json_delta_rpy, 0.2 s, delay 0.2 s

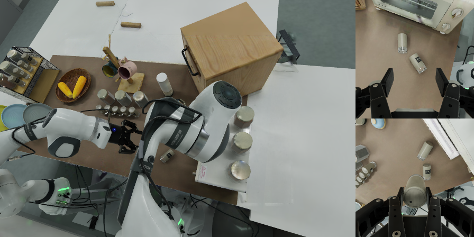R 412 -439 310, -3 42 -91, -65 -70 -30, 41. L 356 -260 250, 8 -57 -81, -95 -30 12, 68. Camera 246 -572 936, 31 23 -92, 20 -96 -17

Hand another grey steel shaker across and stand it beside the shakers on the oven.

{"right": {"position": {"x": -0.6, "y": -49.1, "z": -10.6}, "rotation": {"roll": -7.3, "pitch": -0.7, "yaw": 4.3}, "grip": 0.01}, "left": {"position": {"x": -9.5, "y": -12.4, "z": -36.8}, "rotation": {"roll": 6.2, "pitch": 2.6, "yaw": 7.5}}}
